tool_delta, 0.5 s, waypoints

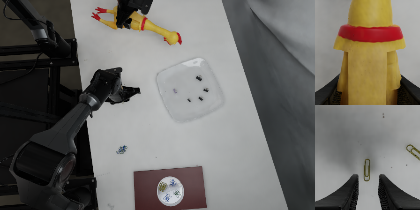R -144 721 167, 1 100 0, 98 -1 20, 23. L -104 631 462, 0 100 0, -32 0 -95, 54. Camera 757, 0 98 19, 100 0 0

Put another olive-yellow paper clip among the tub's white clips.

R502497526500501502501 L500500500500500500496
